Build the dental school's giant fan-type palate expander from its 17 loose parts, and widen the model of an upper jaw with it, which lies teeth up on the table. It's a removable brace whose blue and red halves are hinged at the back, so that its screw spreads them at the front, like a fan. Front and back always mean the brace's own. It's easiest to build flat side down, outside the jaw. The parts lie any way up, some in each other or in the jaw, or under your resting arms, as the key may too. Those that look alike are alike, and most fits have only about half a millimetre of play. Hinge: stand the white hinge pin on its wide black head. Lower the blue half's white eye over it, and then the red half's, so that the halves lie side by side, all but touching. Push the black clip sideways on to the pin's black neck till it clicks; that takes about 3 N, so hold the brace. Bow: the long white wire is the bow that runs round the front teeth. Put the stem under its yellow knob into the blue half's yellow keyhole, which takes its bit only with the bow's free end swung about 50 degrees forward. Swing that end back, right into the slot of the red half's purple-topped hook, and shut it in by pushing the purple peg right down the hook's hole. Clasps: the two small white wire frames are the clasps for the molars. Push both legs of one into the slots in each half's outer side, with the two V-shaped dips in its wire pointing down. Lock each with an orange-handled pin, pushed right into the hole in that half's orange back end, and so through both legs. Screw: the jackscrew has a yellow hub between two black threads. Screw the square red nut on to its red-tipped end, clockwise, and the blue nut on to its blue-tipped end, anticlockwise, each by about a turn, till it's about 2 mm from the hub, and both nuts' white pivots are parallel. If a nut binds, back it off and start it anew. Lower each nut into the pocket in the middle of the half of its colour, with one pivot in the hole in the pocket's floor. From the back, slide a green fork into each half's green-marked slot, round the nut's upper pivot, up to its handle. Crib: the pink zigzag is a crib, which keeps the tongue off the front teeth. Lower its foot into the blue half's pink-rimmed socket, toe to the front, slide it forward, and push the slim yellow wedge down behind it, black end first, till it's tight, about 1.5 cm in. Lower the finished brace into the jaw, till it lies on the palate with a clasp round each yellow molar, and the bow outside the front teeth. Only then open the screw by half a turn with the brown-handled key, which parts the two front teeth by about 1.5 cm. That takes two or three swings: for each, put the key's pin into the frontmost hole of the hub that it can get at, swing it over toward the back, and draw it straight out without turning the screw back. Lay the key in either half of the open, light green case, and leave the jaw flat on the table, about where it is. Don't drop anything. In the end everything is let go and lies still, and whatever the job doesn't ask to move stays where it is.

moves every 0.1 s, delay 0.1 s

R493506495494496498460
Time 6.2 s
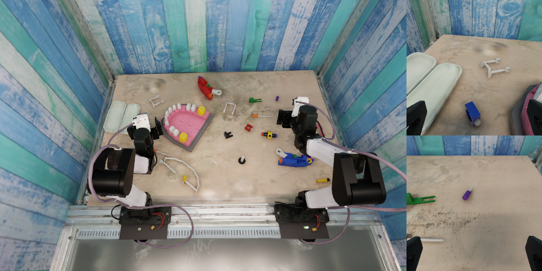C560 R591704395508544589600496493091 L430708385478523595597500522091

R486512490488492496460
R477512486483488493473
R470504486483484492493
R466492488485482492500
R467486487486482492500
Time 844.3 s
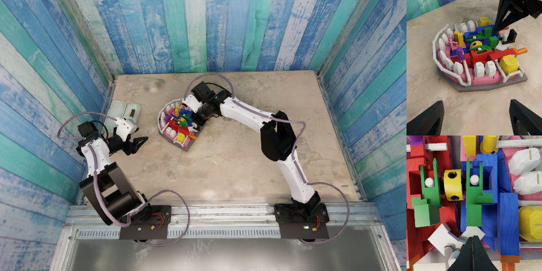C560 R484717392457586528554499584000 L434697361562547563571501430059

R502506500
R502506500
R502506500
R501506500
R501506500
R502506500
R502505500
R501504500
R501502500
R501502500
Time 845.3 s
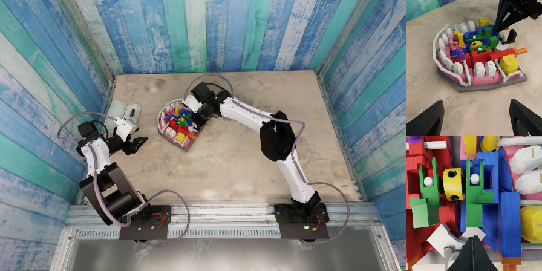C560 R484718392458586528554500584000 L434697361562547563571501430059

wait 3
R499501501
R498502501
R496502502
R495500502
R494496503
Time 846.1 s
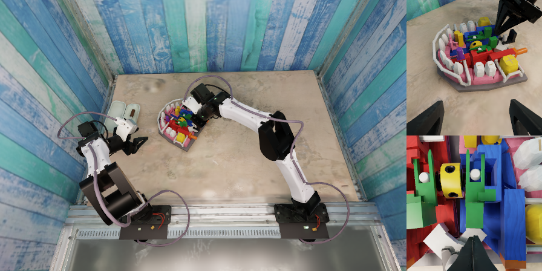C560 R484721392459588526554500584000 L434697361562547563571501430059

R493491504
R492487504
R493488504
R493490503
R494492502
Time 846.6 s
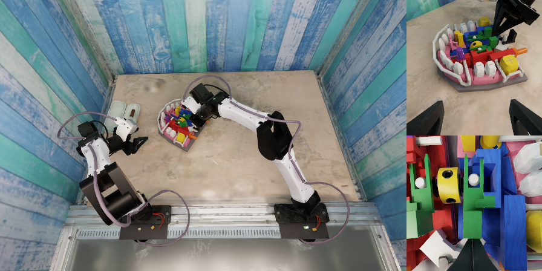C560 R482721393458587527554500584000 L434697361562547563571501430059

R495493500
R497493499
R497492498
R497492498
R498492498
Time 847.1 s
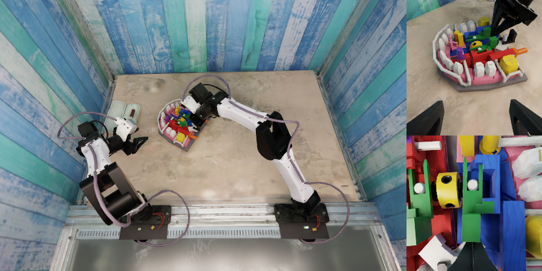C560 R482721394458587527554500584000 L434697361562547563571501430059

R498493499
R499495500
R499496501
R499498501
R499498501
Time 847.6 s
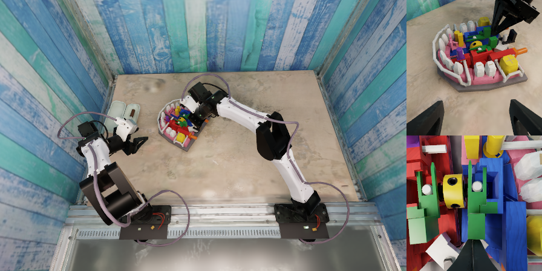C560 R481719393458587527554500584000 L434697361562547563571501430059

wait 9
R503498500
R506496499
R507491498499500499500
R509486497
R511480496
R512476495
R514468494499500498500
R515459494
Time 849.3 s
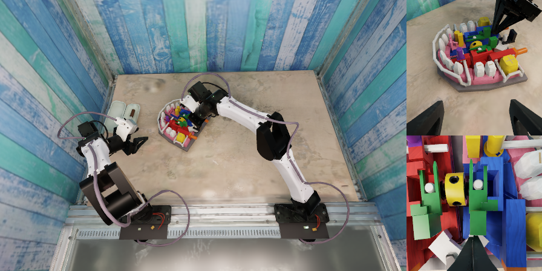C560 R482718392460588526554501584000 L434697361562547563571501430059

R513452496501500500500
R512452497502500501500
R513461497
R513471496
R513479495
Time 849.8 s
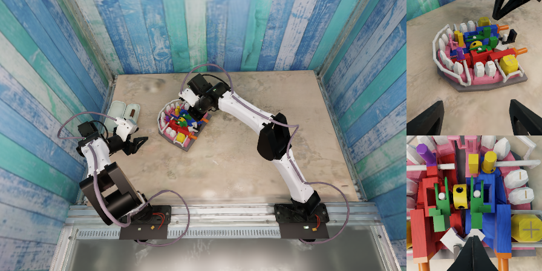C560 R482708392458587527554500584000 L434697361562547563571501430059

R512480496
R511479497
R511478497
R509479497
R506482498
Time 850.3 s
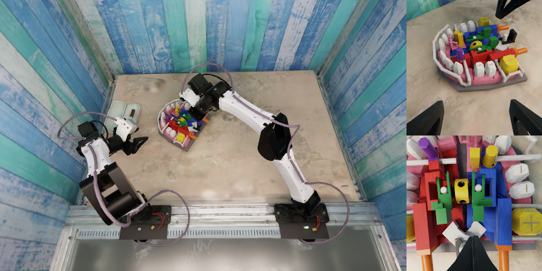C560 R483705391459587527554500584000 L434697361562547563571501430059

R505493500
R504506500
R503512501498500498500
R503513501498500498500
R501511501
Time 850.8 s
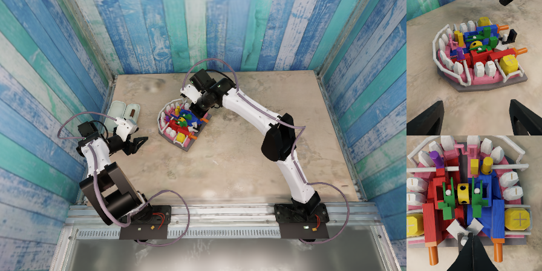C560 R484701391457586528554499584000 L434697361562547563571501430059

R500509500
R499507500
R499507500
R499507500
R499507500
R498506501
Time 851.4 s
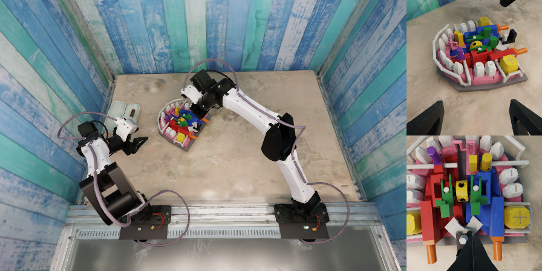C560 R485702391458586528554499584000 L434697361562547563571501430059

R498504501
R498504501
R498504501
R498503501
R498503501
hold
